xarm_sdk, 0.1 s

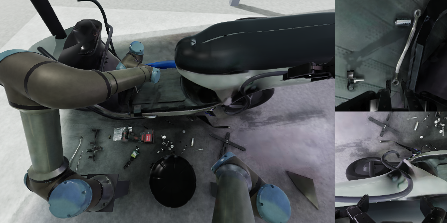R 375 -415 792, 47 0 -88, 1 100 1, 88. L 731 273 383, 18 30 -94, -52 84 17, 18. Camera 73 2 1131, 45 2 -89, 2 -100 -1
right.set_servo_cartesian([375.0, -415.2, 792.4, 179.6, 28.3, 179.4])
right.set_gripper_position(850)
left.set_servo_cartesian([731.0, 273.0, 383.1, 169.7, 17.8, -151.2])
left.set_gripper_position(174)

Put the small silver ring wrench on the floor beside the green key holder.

left.set_servo_cartesian([730.9, 274.6, 379.2, 169.6, 17.7, -151.3])
